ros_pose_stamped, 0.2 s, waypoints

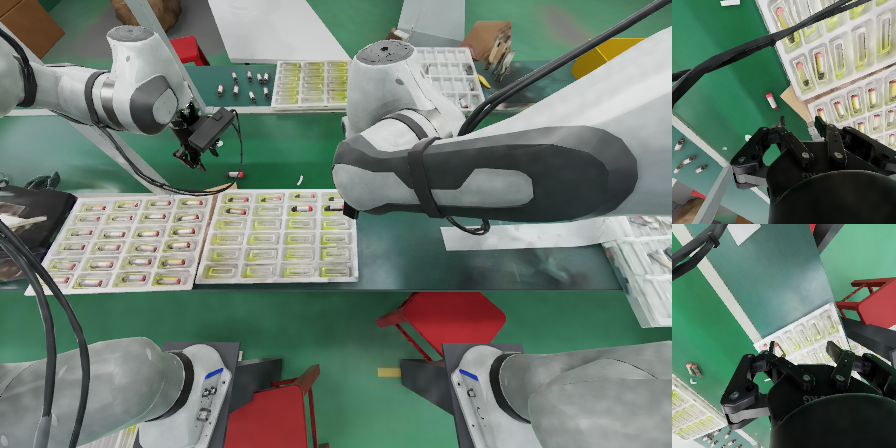R 379 -56 201, 0 0 -100, -87 49 0, 88. L 560 390 155, 5 11 -99, -90 43 0, 56. Camera 63 -2 708, 45 2 -89, 0 -100 -2
right_pose: {position: {x: 0.3791, y: -0.0555, z: 0.2013}, orientation: {x: 0.505, y: -0.863, z: 0.001, w: 0.000}}
right_gripper: {position: 0.0876}
left_pose: {position: {x: 0.5598, y: 0.3904, z: 0.1545}, orientation: {x: -0.534, y: 0.843, z: 0.032, w: 0.053}}
left_gripper: {position: 0.0558}

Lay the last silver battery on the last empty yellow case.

right_pose: {position: {x: 0.3649, y: -0.0810, z: 0.2165}, orientation: {x: 0.476, y: -0.880, z: 0.000, w: 0.000}}
right_gripper: {position: 0.0874}
left_pose: {position: {x: 0.5834, y: 0.3867, z: 0.1283}, orientation: {x: -0.581, y: 0.813, z: 0.028, w: 0.037}}
left_gripper: {position: 0.0518}
